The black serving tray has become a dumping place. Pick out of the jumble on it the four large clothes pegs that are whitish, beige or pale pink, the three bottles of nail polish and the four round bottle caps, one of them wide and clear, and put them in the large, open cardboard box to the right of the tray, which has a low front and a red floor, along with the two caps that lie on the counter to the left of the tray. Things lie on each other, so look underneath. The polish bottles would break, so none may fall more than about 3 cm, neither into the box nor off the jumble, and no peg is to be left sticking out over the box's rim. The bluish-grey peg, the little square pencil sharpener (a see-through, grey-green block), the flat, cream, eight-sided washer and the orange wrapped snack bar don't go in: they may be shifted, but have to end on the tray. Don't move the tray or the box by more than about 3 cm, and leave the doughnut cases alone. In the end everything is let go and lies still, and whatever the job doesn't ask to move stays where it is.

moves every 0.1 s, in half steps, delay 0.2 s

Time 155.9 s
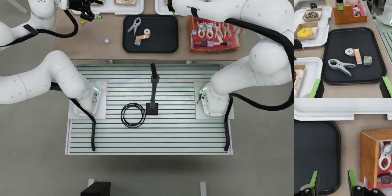C578 R539741420500600506600500496049e605641322 L443726414590544498498500400088e341673306

R432504496
R429506496497502500500
R431508495
R434518495496502499500
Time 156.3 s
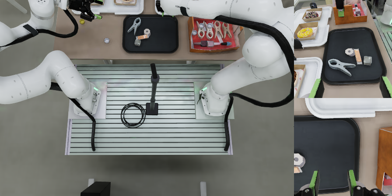C578 R524742419500600504600500495049e599641330 L443726414590544498498500400088e341673306

R436526495
R439530498497502500500
R463516502
R473518501
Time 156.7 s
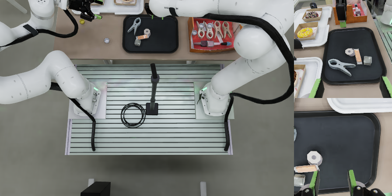C578 R510747418500600502600500493049e593643337 L443726414590544498498500400088e341673306

R475520500499502499500
R467528498
R475522503
R483514503
